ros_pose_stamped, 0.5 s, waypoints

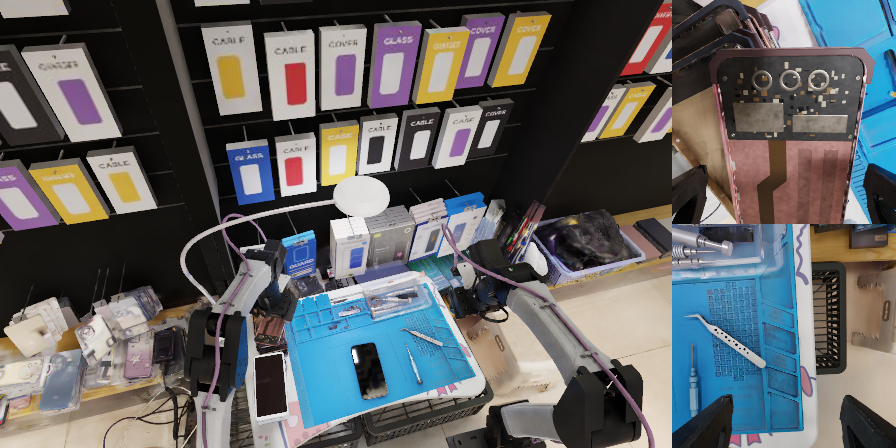R 273 -312 168, 33 1 -94, 0 -100 -1, 54. L 401 158 69, 1 1 -100, -41 -91 -2, 81. Camera -139 99 1000, 66 -14 -74, -21 -98 0
right_pose: {position: {x: 0.2734, y: -0.3122, z: 0.1682}, orientation: {x: -0.986, y: 0.001, z: -0.167, w: 0.004}}
right_gripper: {position: 0.0543}
left_pose: {position: {x: 0.4011, y: 0.1583, z: 0.0695}, orientation: {x: -0.978, y: 0.208, z: -0.003, w: 0.007}}
left_gripper: {position: 0.0814}

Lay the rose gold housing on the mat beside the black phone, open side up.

right_pose: {position: {x: 0.2735, y: -0.3122, z: 0.1681}, orientation: {x: -0.986, y: 0.001, z: -0.167, w: 0.004}}
right_gripper: {position: 0.0542}
left_pose: {position: {x: 0.4002, y: 0.1592, z: 0.0624}, orientation: {x: -0.978, y: 0.208, z: 0.006, w: 0.009}}
left_gripper: {position: 0.0649}
